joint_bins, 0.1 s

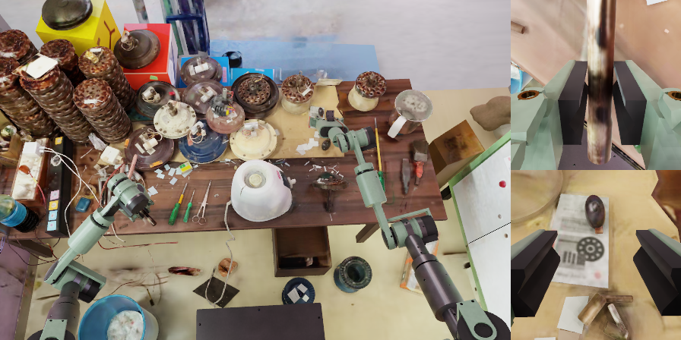R joints 149 -84 -90 -38 2 53 19, 831 -286 63, 70 -3 -71, -6 -100 -2, 49. L joints 48 74 -62 -91 -37 113 -91, 490 388 61, 6 7 -100, 69 -73 -1, 16. Camera 63 15 1348, 40 -2 -91, -5 -100 0

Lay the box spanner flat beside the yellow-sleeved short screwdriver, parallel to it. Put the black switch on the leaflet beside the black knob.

127 123 129 117 118 149 143 169 126 125 133 128 123 124 149 0
